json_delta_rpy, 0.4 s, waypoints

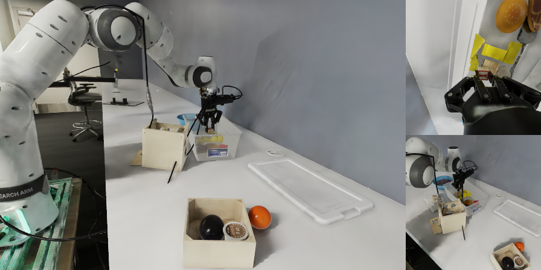R 693 272 44, 9 3 -100, -100 -1 -9, 31. Camera 225 -662 366, 40 86 -32, 91 -41 3

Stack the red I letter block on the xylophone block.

{"arm": {"position": {"x": -52.5, "y": 7.2, "z": 98.8}, "rotation": {"roll": 0.1, "pitch": 1.6, "yaw": -8.7}, "grip": 0.00}}
